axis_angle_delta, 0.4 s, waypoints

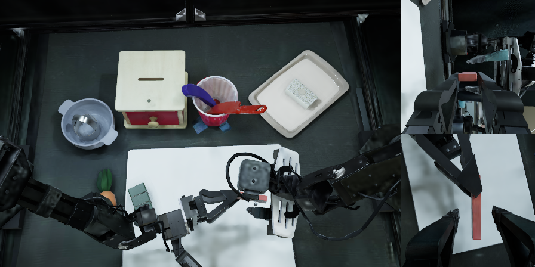R -71 -105 136, 12 55 -83, 98 -20 1, 37. L -70 -71 130, 23 -97 -2, -1 -2 100, 23. Camera -215 -2 866, 35 -1 -94, -4 -100 0

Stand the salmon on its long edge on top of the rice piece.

right position: 0.0 0.1 0.2; rotation: 0.71 0.58 -0.39 0.4; gripper: 3.2
left position: 0.0 0.0 0.0; gripper: 1.3
